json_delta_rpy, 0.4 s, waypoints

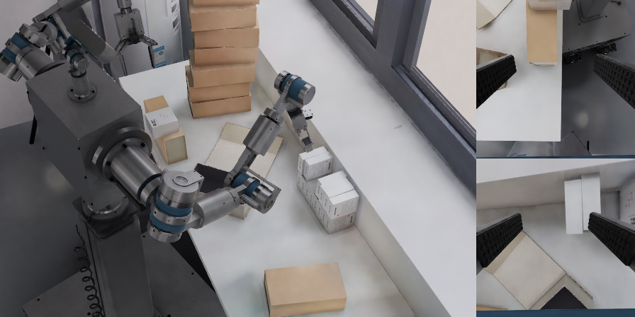R 635 -170 203, 36 6 -93, -29 -94 -18, 82. L 388 397 242, -8 -34 -94, -97 26 -1, 92. Camera -545 -1304 1840, 43 53 -73, 78 -63 0

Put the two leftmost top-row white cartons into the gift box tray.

{"right": {"position": {"x": -1.8, "y": -44.0, "z": -21.9}, "rotation": {"roll": -9.3, "pitch": 6.4, "yaw": 2.4}, "grip": 0.86}, "left": {"position": {"x": -2.0, "y": -4.9, "z": -3.3}, "rotation": {"roll": 0.3, "pitch": 0.5, "yaw": -0.2}, "grip": 1.00}}
